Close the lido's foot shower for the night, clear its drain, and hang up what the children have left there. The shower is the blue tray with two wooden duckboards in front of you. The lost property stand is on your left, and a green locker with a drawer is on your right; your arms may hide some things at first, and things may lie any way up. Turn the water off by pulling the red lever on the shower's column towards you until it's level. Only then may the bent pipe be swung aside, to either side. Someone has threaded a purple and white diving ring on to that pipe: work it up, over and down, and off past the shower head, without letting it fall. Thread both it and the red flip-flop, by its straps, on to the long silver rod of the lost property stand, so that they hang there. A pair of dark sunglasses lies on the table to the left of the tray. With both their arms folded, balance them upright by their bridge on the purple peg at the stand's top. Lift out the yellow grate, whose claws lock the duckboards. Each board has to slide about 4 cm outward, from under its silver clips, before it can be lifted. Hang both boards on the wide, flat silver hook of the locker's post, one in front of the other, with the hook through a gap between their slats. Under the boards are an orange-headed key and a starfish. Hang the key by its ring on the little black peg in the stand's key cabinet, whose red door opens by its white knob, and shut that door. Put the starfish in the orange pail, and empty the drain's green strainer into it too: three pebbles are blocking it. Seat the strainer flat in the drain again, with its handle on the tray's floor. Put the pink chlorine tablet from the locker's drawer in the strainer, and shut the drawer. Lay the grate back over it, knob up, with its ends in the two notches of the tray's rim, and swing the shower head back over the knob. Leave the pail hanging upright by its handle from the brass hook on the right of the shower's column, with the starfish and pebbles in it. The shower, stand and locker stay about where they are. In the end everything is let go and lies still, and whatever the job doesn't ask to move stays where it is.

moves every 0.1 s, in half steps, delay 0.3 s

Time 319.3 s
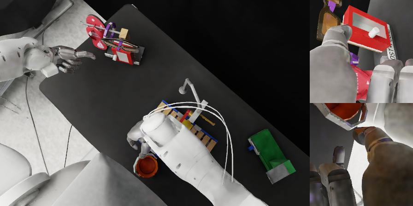C578 R484720252502581442548448429025e548631213 L436715343598515486489596525064e369625285

L514502495488492493500
L514502495490492493500
L510502495492494496500
L508500497492494496500
L508498497492492496500
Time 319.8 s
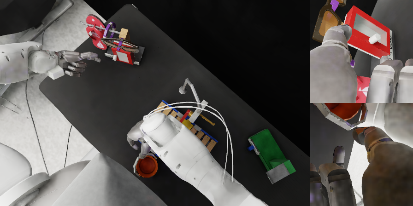C578 R484720252502581442548448429025e548631213 L441715341600507493494599514064e369626286

L508500497492492496500
L508500499492492496500
L508500499492494496500
L506498498494494496500
L504500498496496498500
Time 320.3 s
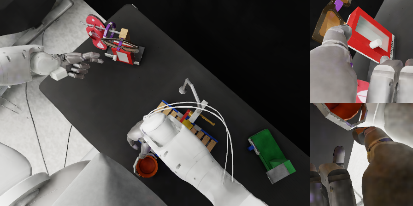C578 R484720252502581442548448429025e548631213 L443715341600502500498600506064e370627286

L504500498496496498500
L506498498494494498500
L506498498494494496500
L506498498494494496500
L506500498494496496500
